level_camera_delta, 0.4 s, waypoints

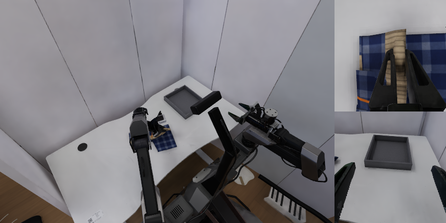R 362 772 693, -65 8 75, 76 0 65, 92. L -35 938 681, 69 67 29, 28 12 -95, 12. Camera 1019, -1 75 66, 100 2 0

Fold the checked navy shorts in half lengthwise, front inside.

L436427474501472478488
